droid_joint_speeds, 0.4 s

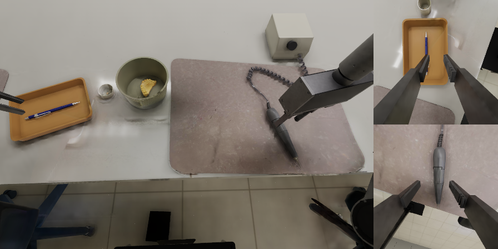R joints 150 -96 -64 -61 -22 118 -34, 488 -321 76, -2 11 -99, 26 -96 -11, 55. L joints -131 -82 95 -83 -34 111 55, 531 355 115, 14 -37 -92, -94 -33 -1, 26. Camera 269 -41 555, 41 -3 -91, -4 -100 1

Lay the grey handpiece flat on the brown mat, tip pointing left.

[-0.04, 0.01, 0.02, 0.06, 0.01, -0.09, -0.01, 0.41, 0.00, 0.00, 0.00, 0.00, 0.00, 0.00, 0.00, 0.71]
